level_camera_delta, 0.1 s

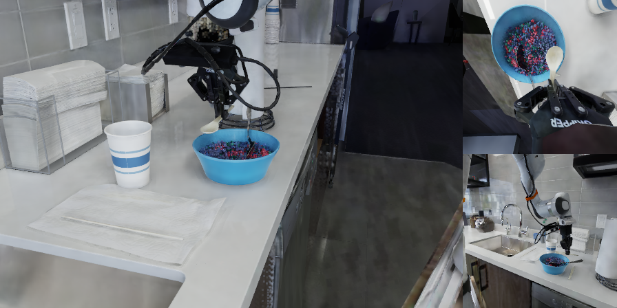R -20 277 879, 10 98 17, -92 2 39, 10. Camera 380, 0 39 92, 100 0 0

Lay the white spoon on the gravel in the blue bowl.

R523521472507494500491
